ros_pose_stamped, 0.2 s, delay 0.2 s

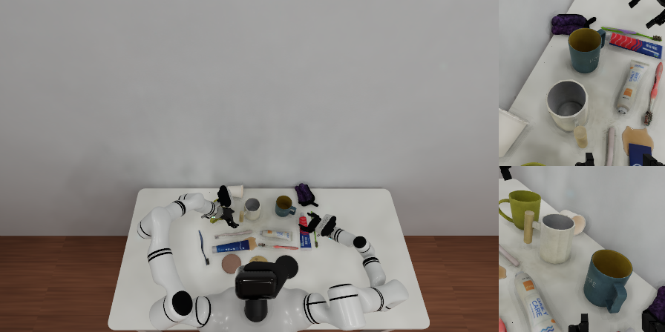R 443 -257 132, 62 51 -60, 73 -65 20, 62. L 439 84 179, 20 -40 -90, -95 -29 -8, 62. Camera -162 41 1469, 57 -2 -82, -3 -100 1
right_pose: {position: {x: 0.4426, y: -0.2569, z: 0.1315}, orientation: {x: -0.798, y: -0.404, z: -0.437, w: 0.095}}
right_gripper: {position: 0.0620}
left_pose: {position: {x: 0.4395, y: 0.0844, z: 0.1787}, orientation: {x: 0.777, y: -0.586, z: 0.204, w: 0.103}}
left_gripper: {position: 0.0620}

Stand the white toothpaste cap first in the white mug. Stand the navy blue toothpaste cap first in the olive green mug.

right_pose: {position: {x: 0.4374, y: -0.2526, z: 0.1279}, orientation: {x: -0.799, y: -0.428, z: -0.411, w: 0.098}}
left_pose: {position: {x: 0.4316, y: 0.0838, z: 0.1729}, orientation: {x: 0.778, y: -0.594, z: 0.185, w: 0.088}}
